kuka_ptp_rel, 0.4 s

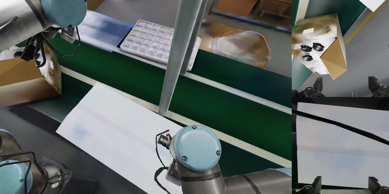R joints 124 -96 122 -126 -97 34, 319 -47 185, 21 0 -98, 0 100 0, 87. L joints 73 -92 92 -50 -60 -149, 366 556 362, -39 64 -66, -85 -52 0, 87. Camera 160 9 759, 46 21 -87, 43 -90 1

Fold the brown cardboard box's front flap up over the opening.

R: GRIP(87.3)
L: PTP_REL {A1 0.03, A2 0.09, A3 0.03, A4 0.10, A5 0.07, A6 0.13}
L: GRIP(87.2)
